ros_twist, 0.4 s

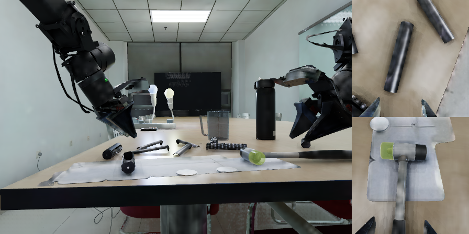R 401 -252 53, -10 71 -70, 99 13 0, 42. L 466 108 53, 32 -47 -82, -81 -58 2, 35. Camera -46 -13 97, 100 2 -2, 2 -100 -1

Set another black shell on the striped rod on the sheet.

right_twist: {linear: {x: 0.000, y: 0.002, z: 0.005}, angular: {x: 0.01, y: 0.01, z: -0.01}}
right_gripper: {position: 0.042}
left_twist: {linear: {x: 0.026, y: 0.002, z: 0.000}, angular: {x: 0.04, y: -0.01, z: -0.32}}
left_gripper: {position: 0.036}
